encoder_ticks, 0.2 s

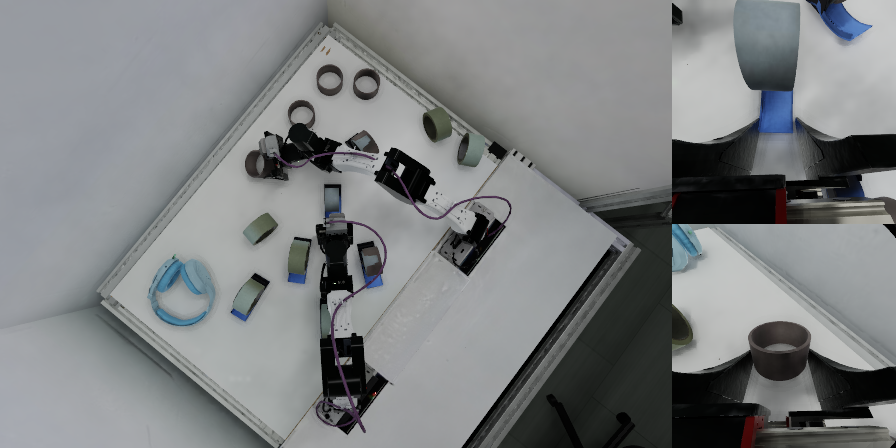R joints 10 149 106 24 -36 -13, 628 -82 41, 63 73 -27, 76 -65 2, 83. L joints -48 119 57 33 0 0, 342 -73 24, 58 -64 -50, -74 -68 1, 55. Camera 292 -6 1184, 4 -6 -100, -78 -62 1
2161,3746,3256,2326,1633,1903,83,1498,3407,2696,2419,2043,2043,55

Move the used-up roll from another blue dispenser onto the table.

2155,3752,3246,2308,1640,1900,82,1499,3406,2696,2418,2038,2042,30
